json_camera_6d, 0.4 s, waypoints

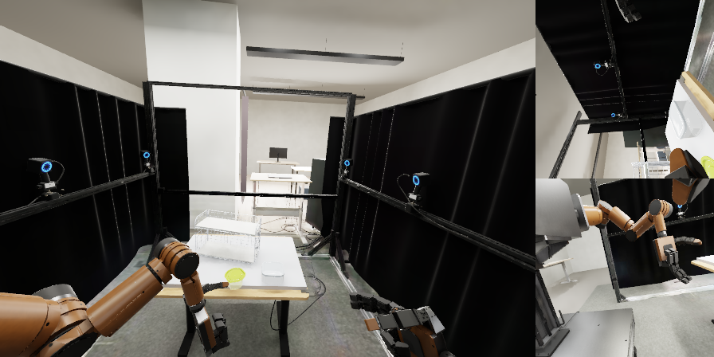R 289 434 538, -100 2 -6, 3 -66 -75, 150, tips -95 -45 167, -183 -206 116, -161 -231 111, -37 -90 43, -19 -109 35. L -153 481 713, 63 -16 76, 45 87 -20, 151, tips -94 46 167, -183 207 115, -160 232 111, -37 91 43, -19 109 35. Base. Head 0 12. Camera 746, 5 -98 -20
{"right": {"position": [0.289, 0.434, 0.538], "rotation": [0.055, 0.752, -0.656, 0.030, -0.658, -0.752], "gripper": 0.150, "thumb": [-0.095, -0.045, 0.167], "index": [-0.183, -0.206, 0.116], "middle": [-0.161, -0.231, 0.111], "ring": [-0.037, -0.090, 0.043], "little": [-0.019, -0.109, 0.035]}, "left": {"position": [-0.153, 0.481, 0.713], "rotation": [0.629, -0.468, -0.621, 0.454, 0.869, -0.195], "gripper": 0.151, "thumb": [-0.094, 0.046, 0.167], "index": [-0.183, 0.207, 0.115], "middle": [-0.160, 0.232, 0.111], "ring": [-0.037, 0.091, 0.043], "little": [-0.019, 0.109, 0.035]}, "base": [0.000, 0.000, 0.000], "head": [0.000, 0.202]}

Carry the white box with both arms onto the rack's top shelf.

{"right": {"position": [0.262, 0.347, 0.562], "rotation": [-0.023, 0.593, -0.805, 0.129, -0.797, -0.590], "gripper": 0.150, "thumb": [-0.095, -0.045, 0.167], "index": [-0.184, -0.206, 0.116], "middle": [-0.161, -0.231, 0.111], "ring": [-0.038, -0.091, 0.042], "little": [-0.019, -0.109, 0.035]}, "left": {"position": [-0.122, 0.416, 0.701], "rotation": [0.405, -0.215, -0.889, 0.188, 0.971, -0.149], "gripper": 0.151, "thumb": [-0.094, 0.046, 0.167], "index": [-0.183, 0.207, 0.115], "middle": [-0.159, 0.231, 0.111], "ring": [-0.037, 0.091, 0.042], "little": [-0.019, 0.109, 0.034]}, "base": [0.000, 0.000, 0.002], "head": [0.000, 0.202]}
